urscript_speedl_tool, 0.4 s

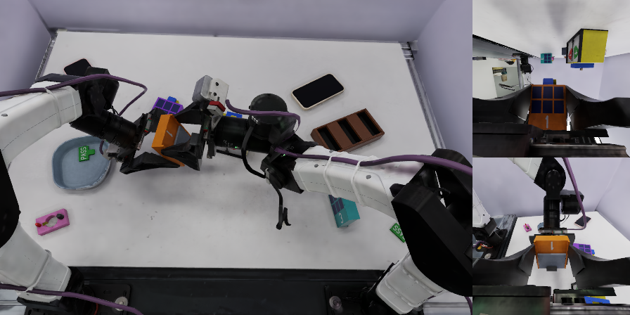R -106 498 293, -99 0 15, 15 0 99, 72. L -109 565 294, 77 62 -11, 15 0 99, 72. Camera 698, 3 90 44, 100 -3 0

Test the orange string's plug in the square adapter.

speedl(in_tool([0.001, -0.003, -0.002, 0.00, 0.01, 0.00]), a=5) # right
rq_move(0) # right
speedl(in_tool([-0.002, 0.000, 0.000, 0.00, 0.00, 0.00]), a=5) # left
rq_move(173) # left
